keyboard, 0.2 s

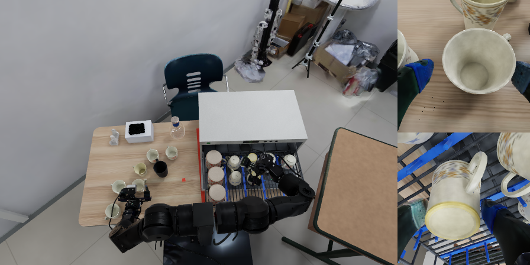R 262 1135 386, -2 100 1, 49 0 87, 55. L -354 1217 361, -6 49 87, 100 1 6, 84. Camera 1263, -2 87 49, 100 2 0

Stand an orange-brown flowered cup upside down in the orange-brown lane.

R> f1 s2 z18 L> x41
